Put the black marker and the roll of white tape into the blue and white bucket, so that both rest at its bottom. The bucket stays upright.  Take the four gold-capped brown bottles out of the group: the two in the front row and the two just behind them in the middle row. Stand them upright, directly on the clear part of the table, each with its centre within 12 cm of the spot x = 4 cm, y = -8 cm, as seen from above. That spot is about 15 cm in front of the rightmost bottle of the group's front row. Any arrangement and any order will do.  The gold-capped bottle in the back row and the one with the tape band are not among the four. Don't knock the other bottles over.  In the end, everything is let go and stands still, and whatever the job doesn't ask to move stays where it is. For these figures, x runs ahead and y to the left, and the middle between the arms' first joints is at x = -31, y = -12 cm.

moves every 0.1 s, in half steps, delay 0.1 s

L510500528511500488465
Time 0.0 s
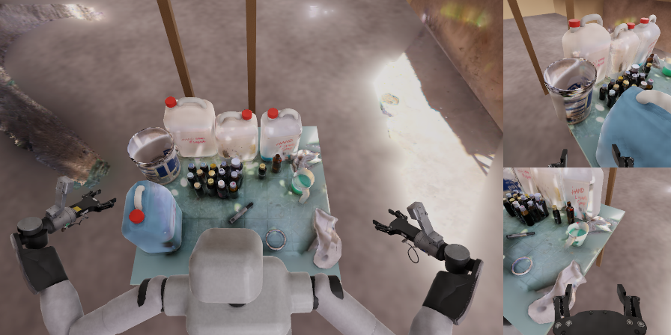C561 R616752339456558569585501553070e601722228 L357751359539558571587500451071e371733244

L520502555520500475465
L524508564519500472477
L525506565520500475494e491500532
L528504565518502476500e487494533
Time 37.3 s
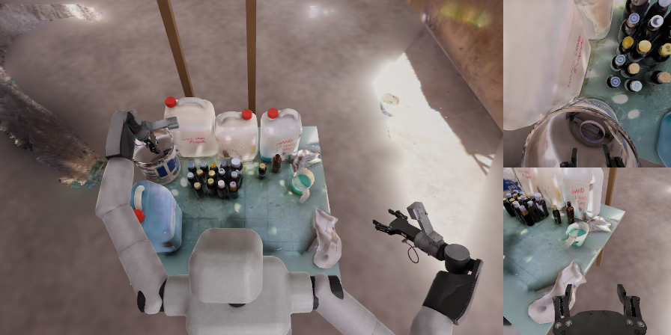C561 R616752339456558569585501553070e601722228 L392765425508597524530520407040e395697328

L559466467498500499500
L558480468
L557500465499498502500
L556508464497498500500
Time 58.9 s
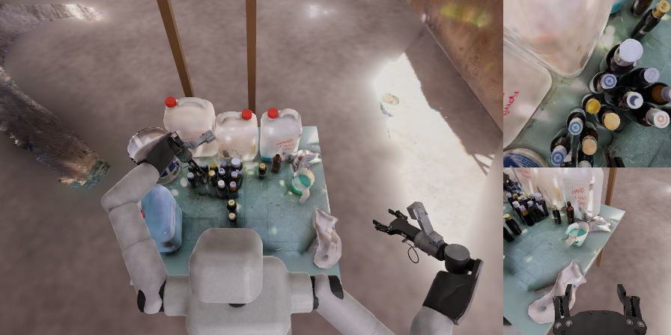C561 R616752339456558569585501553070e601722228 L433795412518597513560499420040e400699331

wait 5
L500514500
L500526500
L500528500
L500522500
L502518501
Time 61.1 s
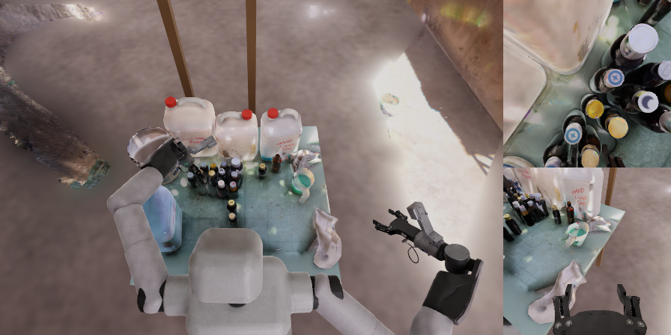C561 R616752339456558569585501553070e601722228 L433804412518598512560499420040e401706332

hold
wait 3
L500500500500500500460
L500500500500500500460
L500500500500500500473
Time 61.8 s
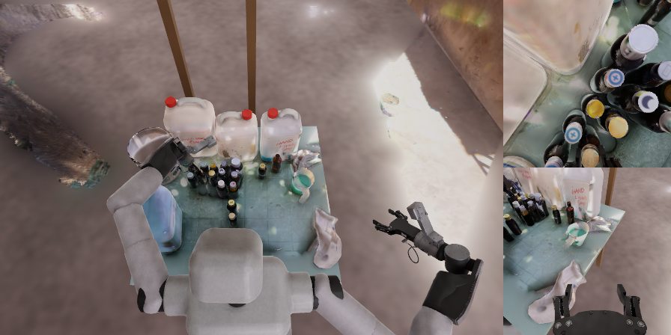C561 R616752339456558569585501553070e601722228 L433804412518598512560499420027e401706332

L498500499502500501473
L498500499502500501473
L501486493
L504472490
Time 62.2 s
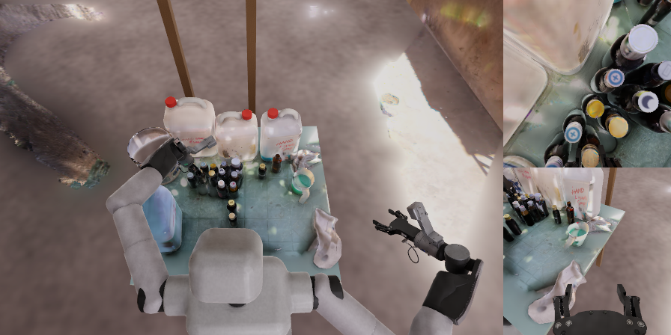C561 R616752339456558569585501553070e601722228 L433804412518598513560500420027e400705331

L512472468501504498490
L519482448501508498490
L525490432500510497490
L527492433501512498490
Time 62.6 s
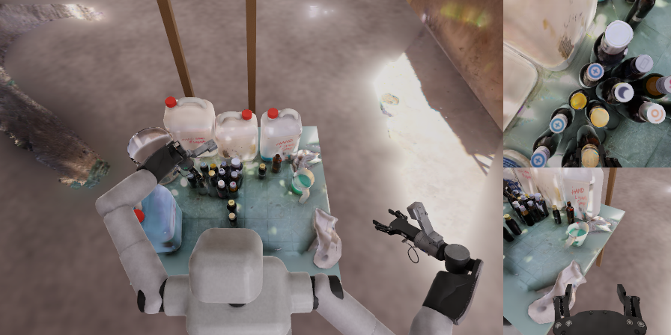C561 R616752339456558569585501553070e601722228 L435801404518598512557500418027e394702328

L528492434501512498490
L533494436500510500490e463508470
L536494435500506500490e466514472
L540496434500506497490
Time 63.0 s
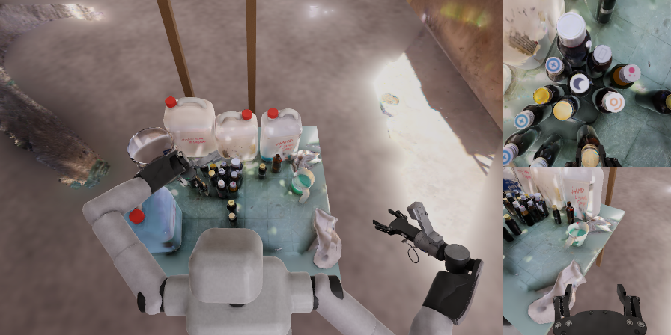C561 R616752339456558569585501553070e601722228 L440800391518598511552500414027e387701322

L538498432500506497490
L536496435
L537496434500506497490
L537498434501506498490
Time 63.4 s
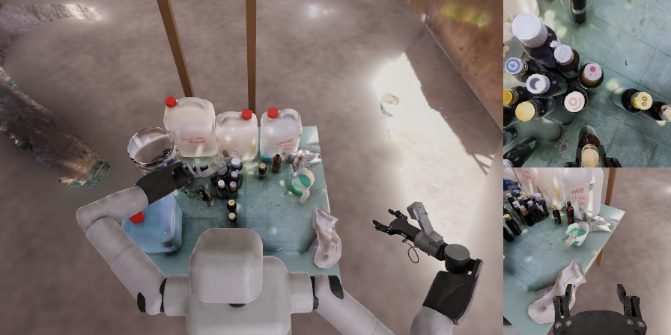C561 R616752339456558569585501553070e601722228 L446800378519598511549500413027e382702318

L536498435500506500490
L537498434
L524496460
L520498465
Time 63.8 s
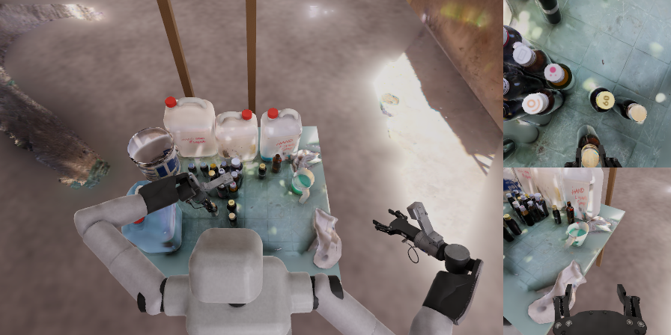C561 R616752339456558569585501553070e601722228 L453800366519598510547499412027e380704315

L519498466501502498490
L523498459e500488500
L514498475e505480504
L509500484
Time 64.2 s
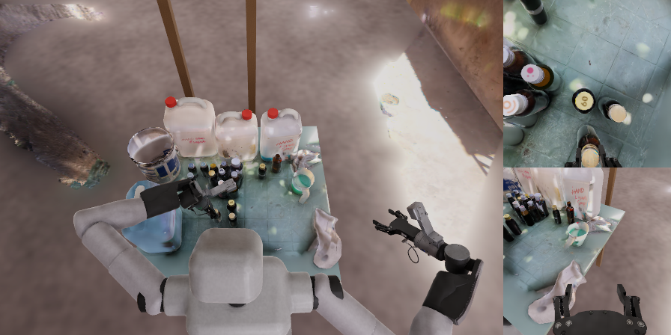C561 R616752339456558569585501553070e601722228 L456800359520597509546499411027e379704314

L510504485502504501490
L513506482
L512506484
L508502488e506484505
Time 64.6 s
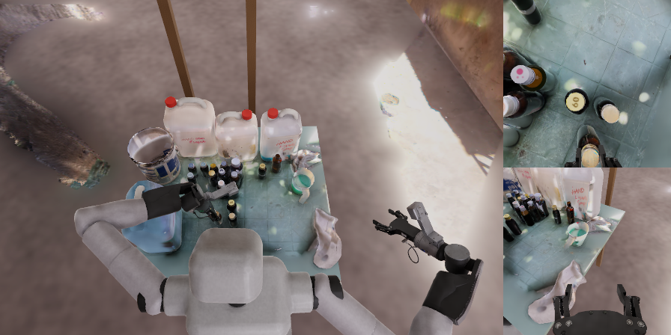C561 R616752339456558569585501553070e601722228 L457801357520598510545500411027e380703315

L508504491e508482507
L503506497
L504510495
L504510495
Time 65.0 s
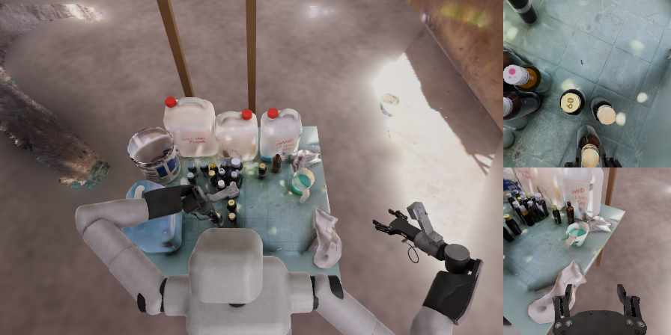C561 R616752339456558569585501553070e601722228 L458802355520598509545499411027e381702316

L501506496
hold
Le503490503
Le503490503
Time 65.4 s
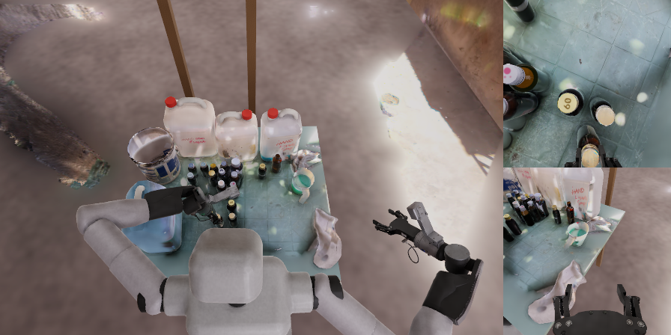C561 R616752339456558569585501553070e601722228 L458803355520598509545499411027e381702316

L502496501
hold
hold
hold
hold
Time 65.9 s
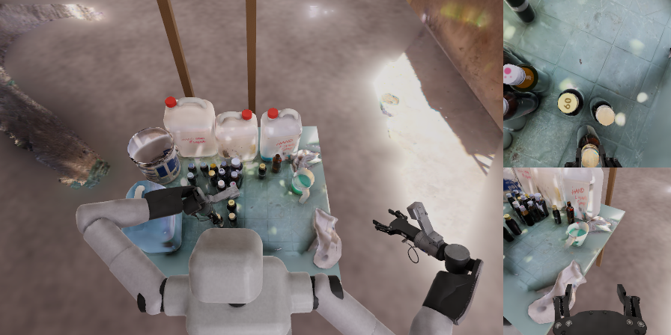C561 R616752339456558569585501553070e601722228 L459803355520598509545500411027e381701317

hold
hold
L500500500500500500514
L500500500500500500514
L500500500500500500512
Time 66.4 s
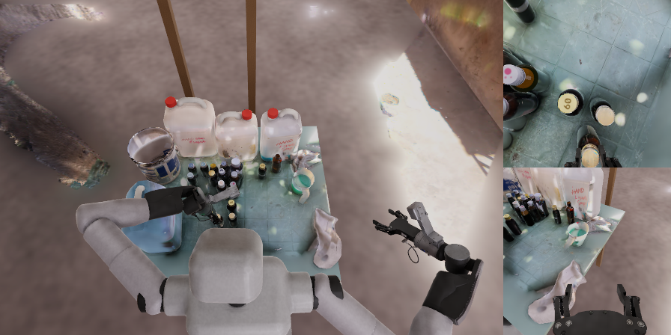C561 R616752339456558569585501553070e601722228 L459803355520598510545500411032e382701317

hold
hold
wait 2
L499468502
L499434504
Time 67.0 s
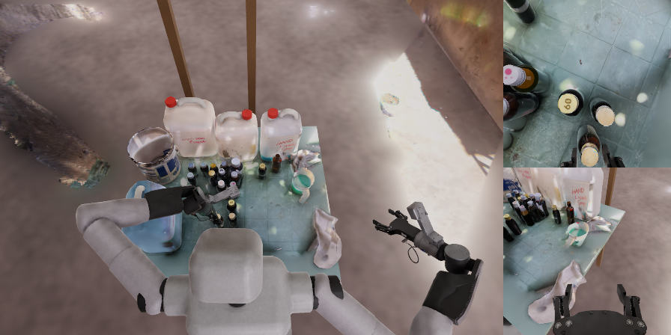C561 R616752339456558569585501553070e601722228 L459802354520598509545499411039e381700316

L491436537
L483456562503496497500
L480478549503494500500
L482490551
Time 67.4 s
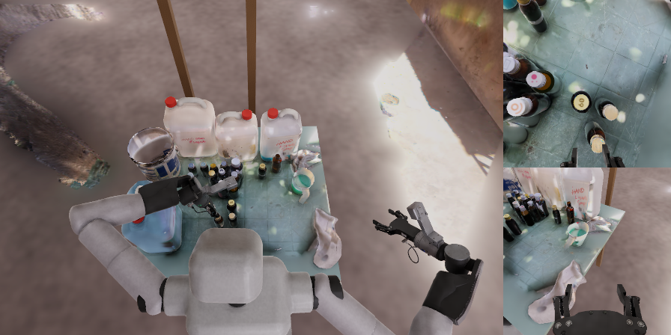C561 R616752339456558569585501553070e601722228 L457792361521597509545499411039e381696315

L481498561500496500500e520482517
L475498577500492500500e524482521
L475498577500494503500
L478500576500494503500
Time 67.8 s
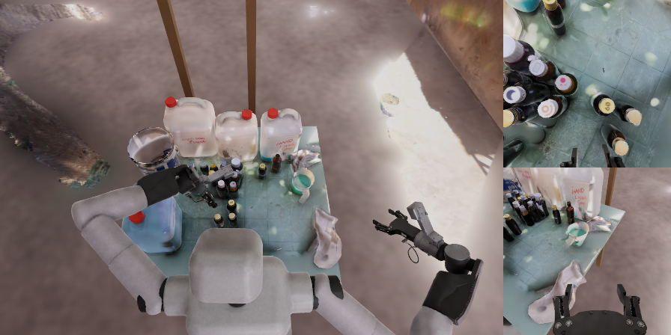C561 R616752339456558569585501553070e601722228 L453792372521597509548498412039e384693318

L481502576500492503500
L482504575499492502500
L483506573499492502500
L485506575500492503500
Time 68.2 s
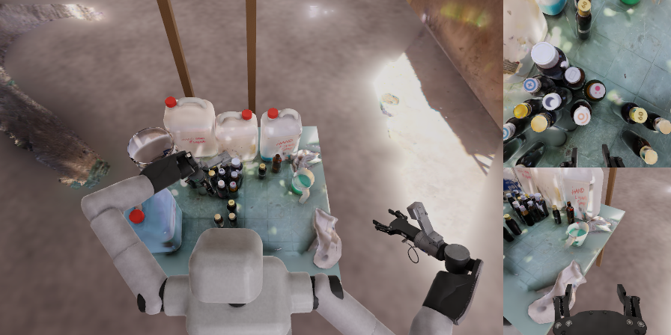C561 R616752339456558569585501553070e601722228 L450792387519598510552498414039e391693324

L487508569499492504500
L492506546500494503500
L494506537500496503500
L494506534499496502500
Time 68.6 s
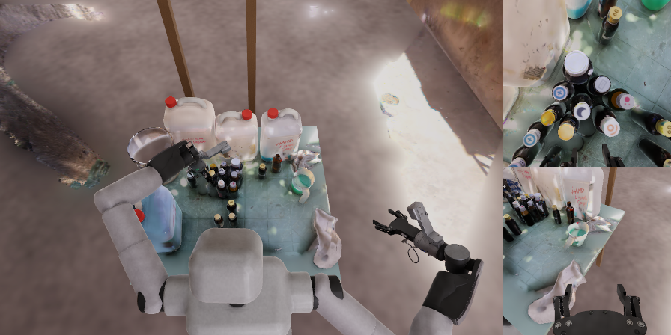C561 R616752339456558569585501553070e601722228 L448792399517598510555499417039e398694329

L495506536500494503500
L495506530
L497506516
L495504514499498502500
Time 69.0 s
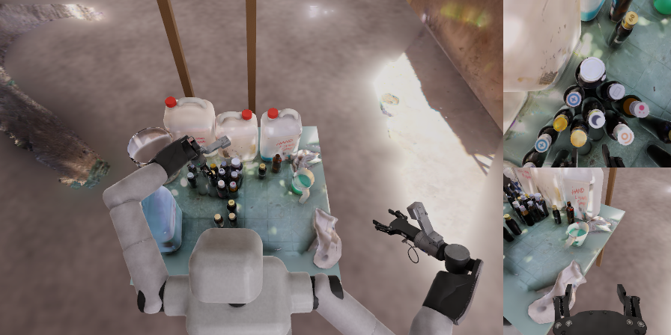C561 R616752339456558569585501553070e601722228 L448793405516598511557500418039e403695332

L495504514
L497504516499498502500
L498504514
L498504514500496503500
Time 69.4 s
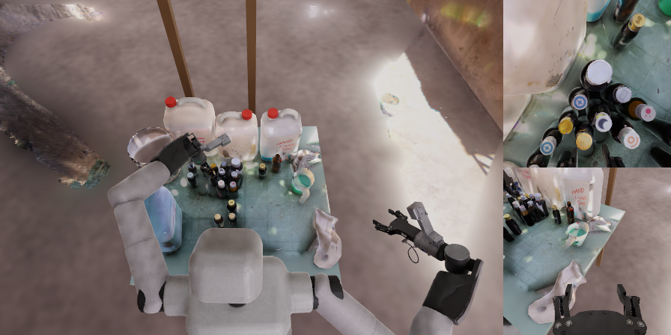C561 R616752339456558569585501553070e601722228 L448793407515598510558499419039e406696333

L497504513
L498504509
L499502504
hold
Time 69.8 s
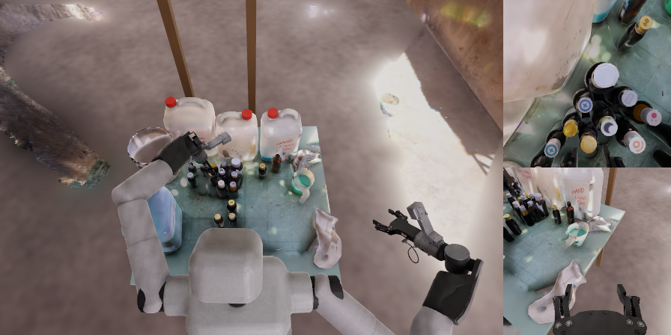C561 R616752339456558569585501553070e601722228 L448794410514598510559500420039e408697334

hold
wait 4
L498514499
L498526499
L500530500
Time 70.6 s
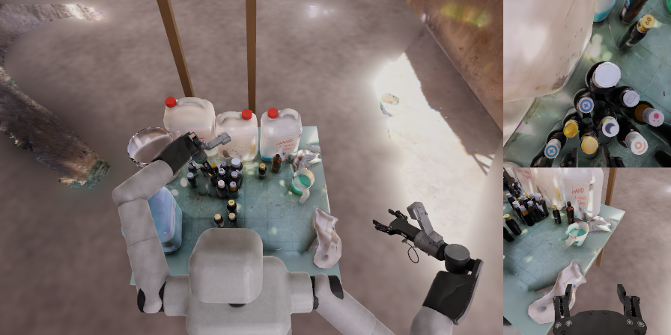C561 R616752339456558569585501553070e601722228 L447795410514598510559500420040e408698334

L500524500
L500518500
L500514500
L500512500
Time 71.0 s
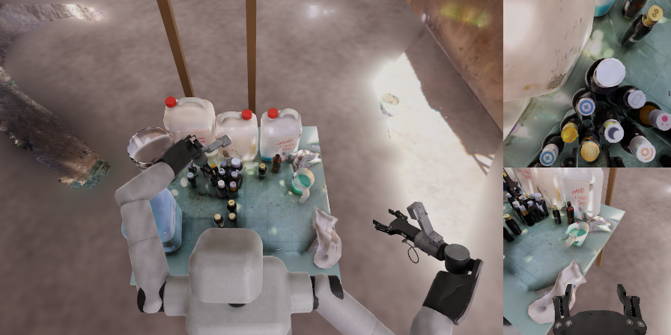C561 R616752339456558569585501553070e601722228 L447800410514599510559500420040e409701335

L500512500
L500512500
L502514501
L502508501
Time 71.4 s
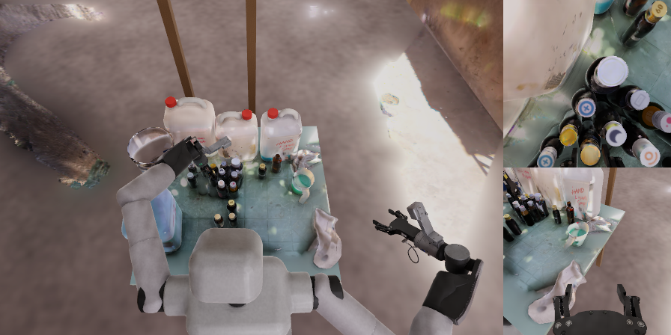C561 R616752339456558569585501553070e601722228 L447802410514599510559500420040e409702335

hold
hold
hold
L500500500500500500460
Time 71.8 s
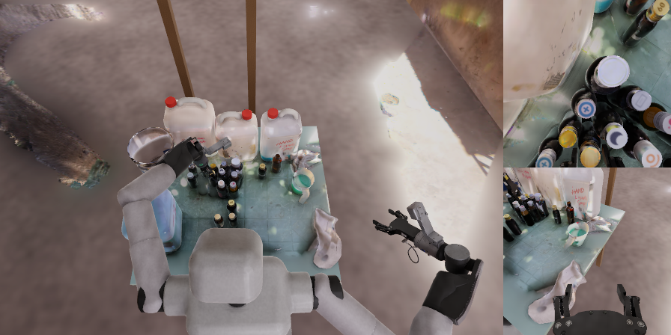C561 R616752339456558569585501553070e601722228 L448803409514599510559500420040e409703335

L500500500500500500460
L500500500500500500468
L500500500500500500468
L500500500500500500468
L500484497
L498470496
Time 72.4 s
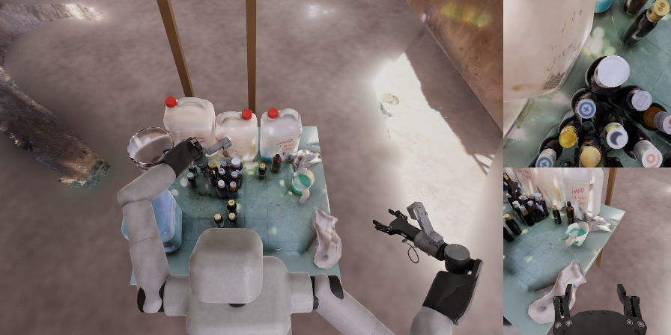C561 R616752339456558569585501553070e601722228 L447803409514599510559500420032e409702335

L494472473500502500490
L491482450501506498490
L493492435500508497490
L494490434498510499490
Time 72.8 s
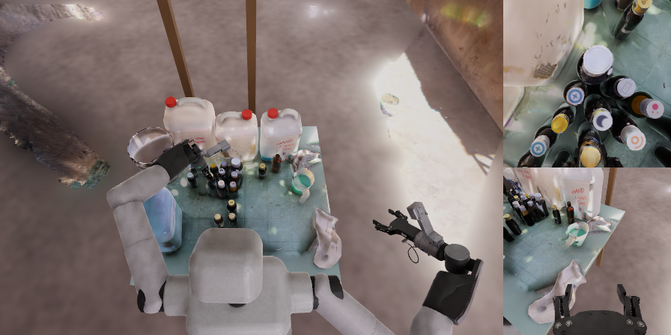C561 R616752339456558569585501553070e601722228 L446800402514599510557500418032e403698332

L504492435498510499490
L509494436500510500490e454500470
L519496434500510500490e460506473
L530496436500508497490
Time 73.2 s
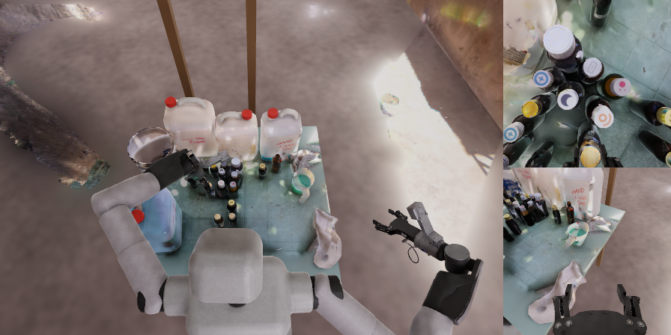C561 R616752339456558569585501553070e601722228 L446799390514599509552500414032e394697327

L537496437500508497490
L533496444500506497490
L523496465
L521498470500504500490
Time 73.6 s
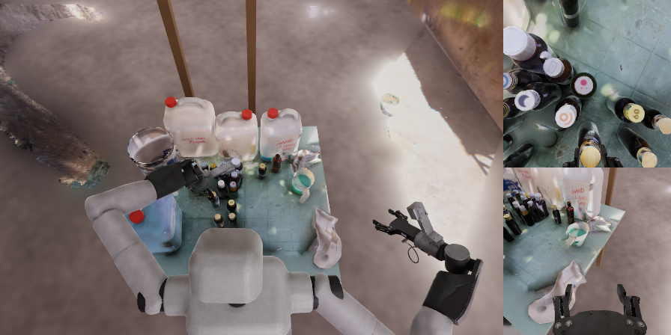C561 R616752339456558569585501553070e601722228 L452799378515599508548500412032e389697323

L522498472e503490500
L526498467498504499490e504488501
L513496482
L511500488
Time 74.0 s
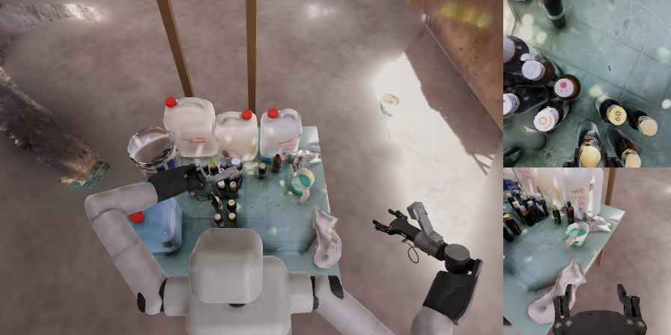C561 R616752339456558569585501553070e601722228 L456799373515599507547499411032e390696323

L511506488500504500490
L512506486
L512506486e507488504
L508504491e509484502
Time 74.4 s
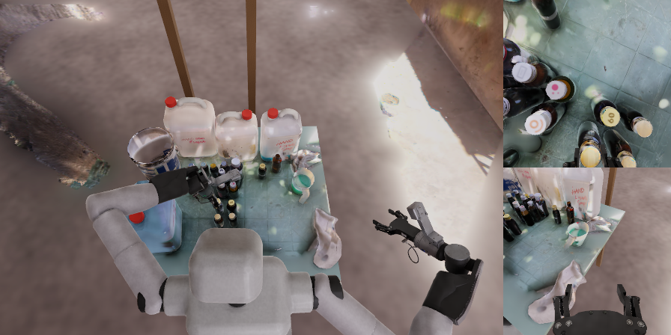C561 R616752339456558569585501553070e601722228 L457800371515599507545499411032e390697324

L503504497
L503506500
L503510497
L501508496
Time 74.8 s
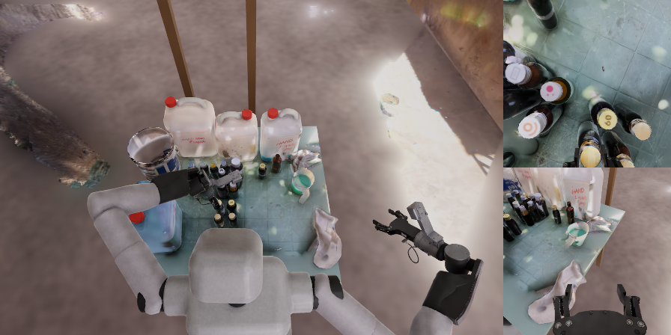C561 R616752339456558569585501553070e601722228 L458802370515599507545500411032e391695324

L501504498
hold
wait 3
L500500500501500498514
L500500500501500498509
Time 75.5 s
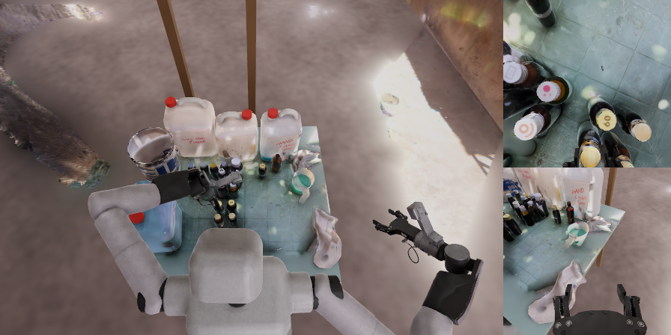C561 R616752339456558569585501553070e601722228 L458802370515599507545499411032e391696325

L498500499500500500507
L501500498
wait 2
L501478498
L501456498
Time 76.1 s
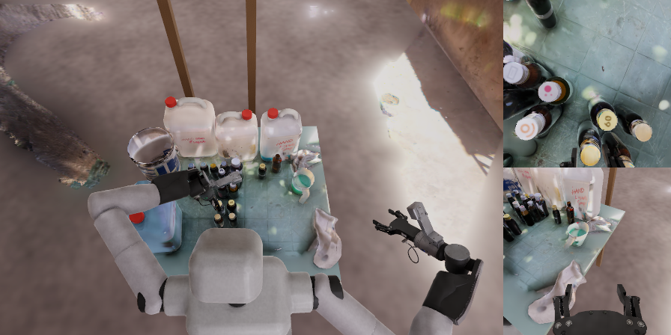C561 R616752339456558569585501553070e601722228 L458802370515599507545499411040e391695324

L497428503
L493412505
L483406504
L476408500
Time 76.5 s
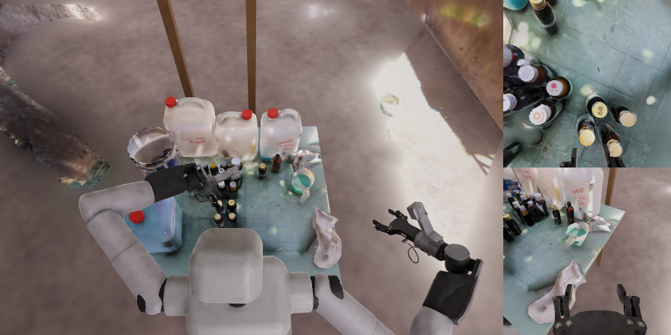C561 R616752339456558569585501553070e601722228 L457789369515599506545499410040e388689320

L473422500
L475434502e491450465
L486462501e499464480
L492486503
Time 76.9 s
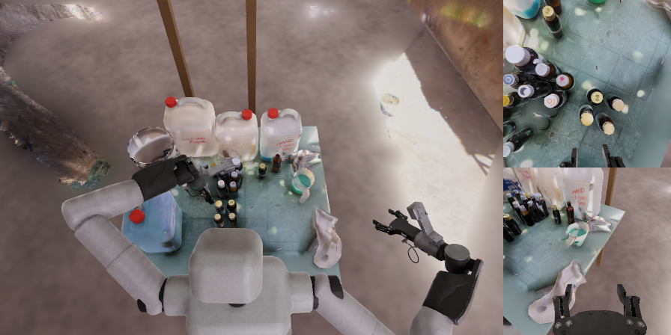C561 R616752339456558569585501553070e601722228 L453775368516598507545499411040e385681314

hold
hold
hold
hold
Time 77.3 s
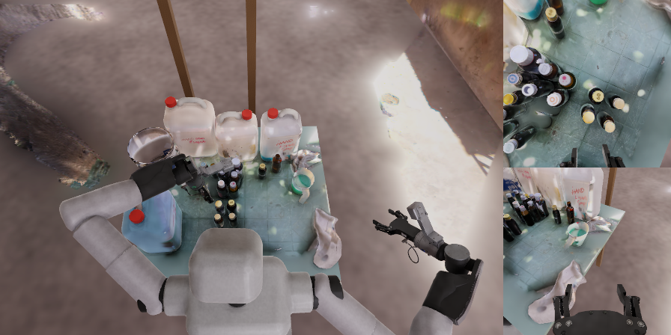C561 R616752339456558569585501553070e601722228 L452774368516598507545500411040e385680313

hold
hold
hold
hold
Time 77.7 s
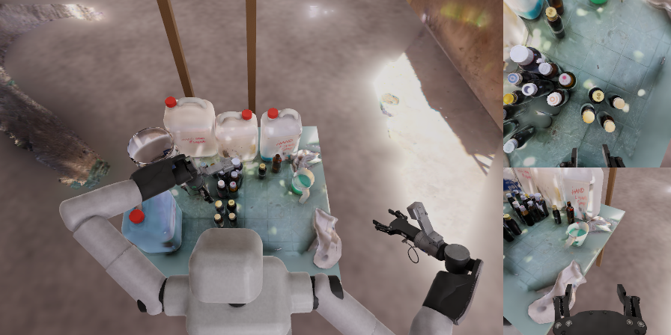C561 R616752339456558569585501553070e601722228 L452774368516598507545500411040e385680313

hold
hold
hold
hold
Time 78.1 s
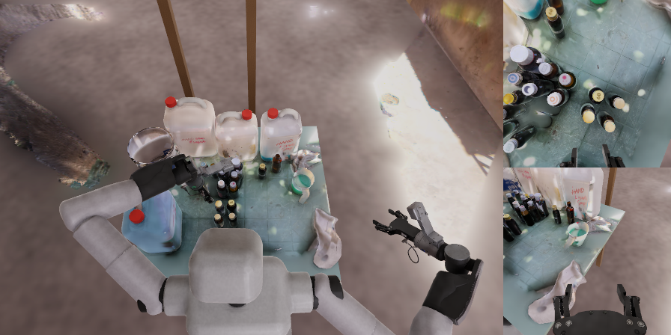C561 R616752339456558569585501553070e601722228 L452774368516598507545500411040e385680313

done
